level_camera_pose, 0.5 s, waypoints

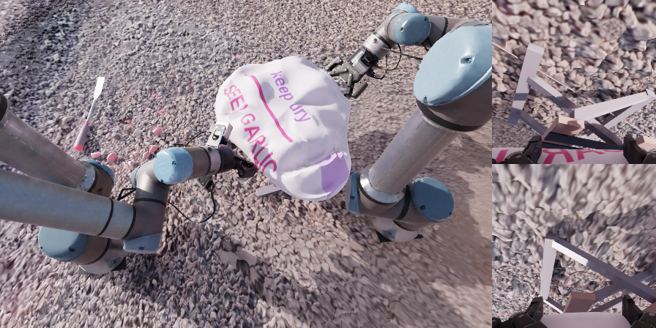R 278 738 638, -62 71 -35, 49 0 -87, 88. L -10 729 396, 53 70 47, -67 1 74, 87. Camera 894, -2 89 45, 100 2 0
R570684410438571465549500413088 L497682349553570547433501574087

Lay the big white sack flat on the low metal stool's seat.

R569686409437570466548500412088 L498683349555569547433502574088
